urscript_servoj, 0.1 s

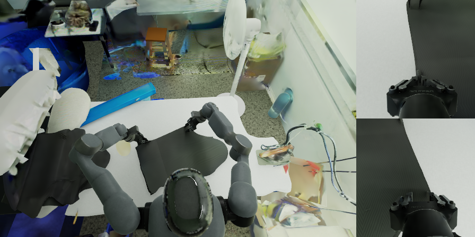R joints -4 75 -42 34 7 0 -65, 633 -74 17, 4 51 -86, 99 7 9, 36. L joints -26 -52 117 -69 -72 -4 33, 554 203 23, 15 -49 -86, -97 -23 -4, 10. Camera -104 29 1412, 51 -3 -86, -8 -100 -1
servoj([-0.0742, 1.3024, -0.7272, 0.5990, 0.1149, 0.0070, -1.1425]) # right
rq_move(164) # right
servoj([-0.4512, -0.9079, 2.0480, -1.2043, -1.2532, -0.0741, 0.5838]) # left
rq_move(230) # left

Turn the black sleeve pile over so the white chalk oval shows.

rq_move(166) # right
servoj([-0.4177, -0.9529, 2.0381, -1.0799, -1.2393, -0.1280, 0.6628]) # left
rq_move(255) # left
